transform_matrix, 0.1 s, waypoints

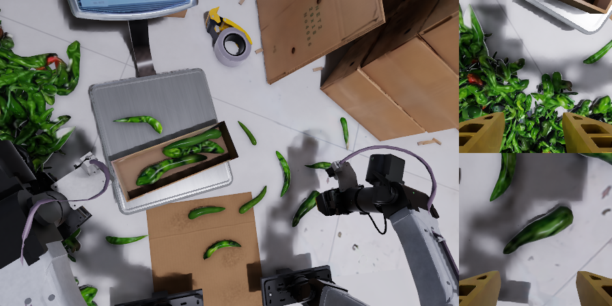R 234 -286 155, -3 2 -100, 14 -99 -2, 54. L 297 343 271, 6 6 -100, -79 -61 -9, 43. Camera 314 177 851, 9 -26 -96, -9 -96 25
right matrix: 0.989 0.143 -0.031 0.234 0.143 -0.990 0.016 -0.286 -0.029 -0.020 -0.999 0.155; gripper: 0.054
left matrix: 0.616 -0.786 0.061 0.297 -0.788 -0.613 0.065 0.343 -0.014 -0.088 -0.996 0.271; gripper: 0.043

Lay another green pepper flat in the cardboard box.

right matrix: 0.998 0.054 -0.014 0.230 0.054 -0.998 0.011 -0.287 -0.013 -0.012 -1.000 0.156; gripper: 0.055
left matrix: 0.572 -0.817 0.068 0.293 -0.820 -0.570 0.051 0.360 -0.003 -0.085 -0.996 0.261; gripper: 0.044
